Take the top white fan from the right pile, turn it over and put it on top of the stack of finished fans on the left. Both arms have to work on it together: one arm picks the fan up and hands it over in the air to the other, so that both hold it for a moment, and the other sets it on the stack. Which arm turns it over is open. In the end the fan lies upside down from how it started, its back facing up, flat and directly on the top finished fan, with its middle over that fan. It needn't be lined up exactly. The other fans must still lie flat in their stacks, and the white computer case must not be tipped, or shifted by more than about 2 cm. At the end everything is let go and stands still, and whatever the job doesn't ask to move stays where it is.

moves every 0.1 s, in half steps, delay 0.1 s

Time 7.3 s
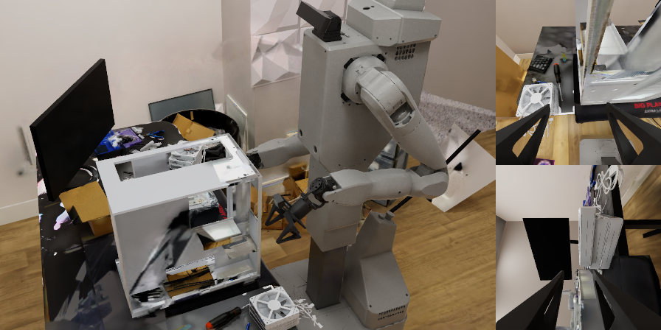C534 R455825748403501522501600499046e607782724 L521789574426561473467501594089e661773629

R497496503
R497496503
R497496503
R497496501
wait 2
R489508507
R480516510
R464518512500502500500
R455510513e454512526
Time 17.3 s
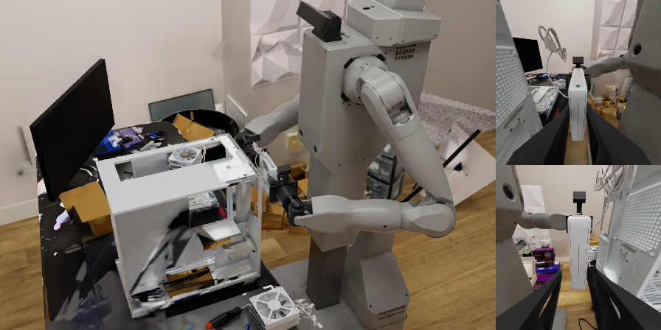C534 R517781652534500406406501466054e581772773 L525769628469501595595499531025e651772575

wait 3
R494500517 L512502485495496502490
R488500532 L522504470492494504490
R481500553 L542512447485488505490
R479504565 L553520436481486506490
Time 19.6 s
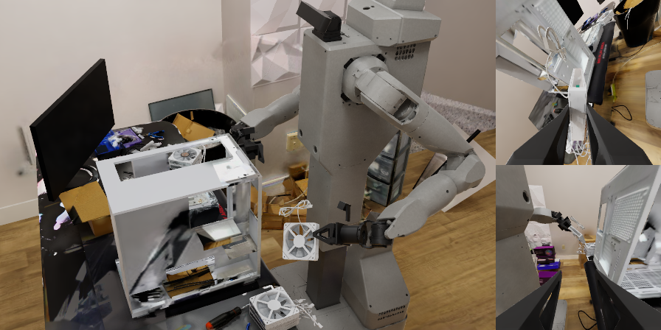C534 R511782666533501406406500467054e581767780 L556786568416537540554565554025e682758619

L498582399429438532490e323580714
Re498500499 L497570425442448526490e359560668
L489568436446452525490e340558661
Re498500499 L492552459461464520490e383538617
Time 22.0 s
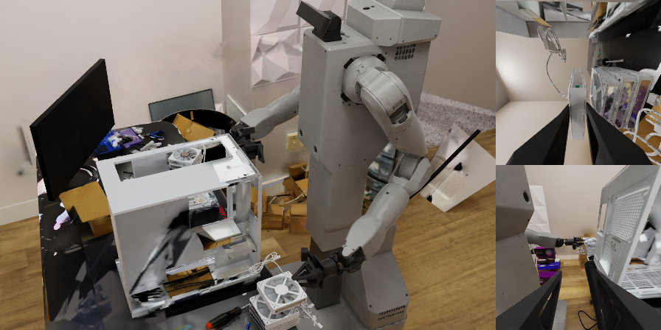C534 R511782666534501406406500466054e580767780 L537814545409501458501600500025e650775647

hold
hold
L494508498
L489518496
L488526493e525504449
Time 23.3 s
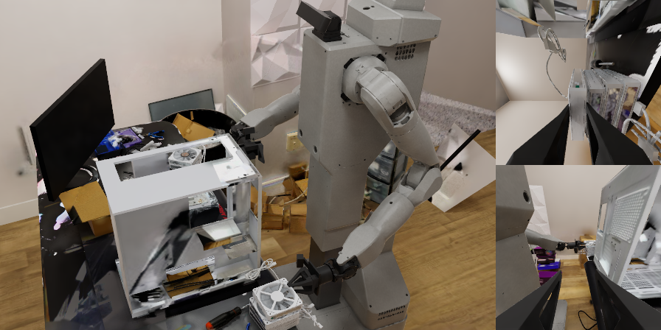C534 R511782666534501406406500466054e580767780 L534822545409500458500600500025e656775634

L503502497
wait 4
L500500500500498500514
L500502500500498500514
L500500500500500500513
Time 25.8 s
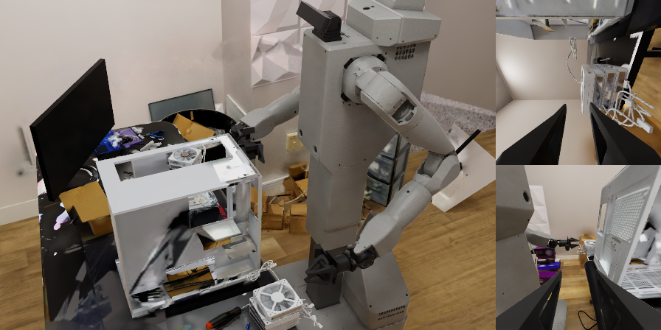C534 R511782666534501406406500466054e580767780 L549816551409501458501600500037e671765637

hold
hold
hold
hold
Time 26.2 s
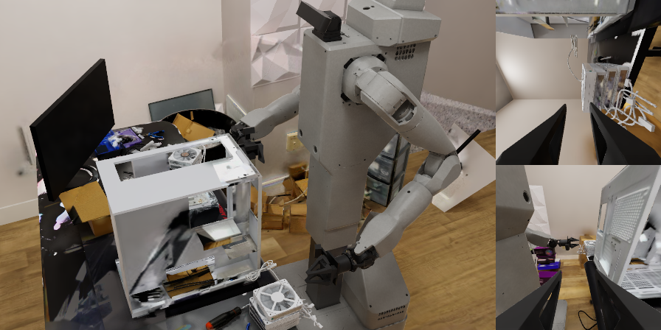C534 R511782666534501406406500466054e580767780 L549815550409500458501600500037e672765636

hold
hold
hold
hold
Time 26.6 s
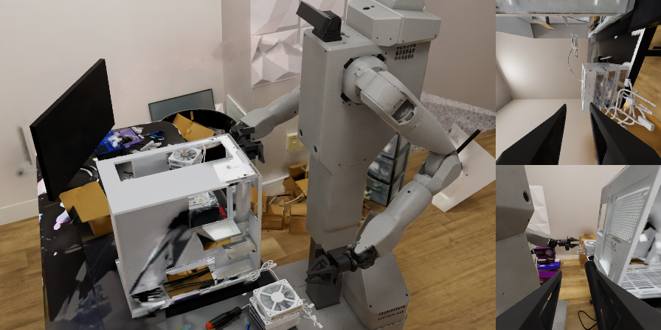C534 R511782666534501406406500466054e580767780 L549815550409500458501600500037e672765636

hold
hold
hold
hold
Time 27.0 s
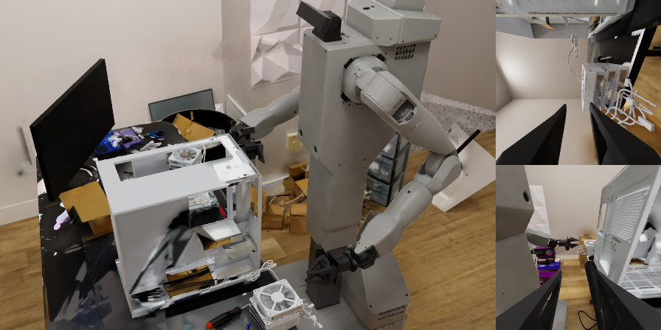C534 R511782666534501406406500466054e580767780 L549815550409500458501600500037e672765636

hold
hold
hold
hold
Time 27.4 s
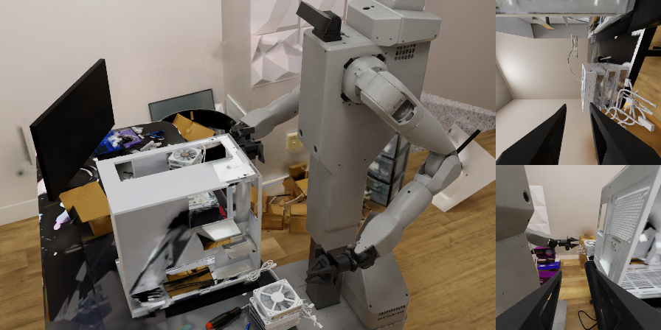C534 R511782666534501406406500466054e580767780 L549815550409500458501600500037e672765636

done
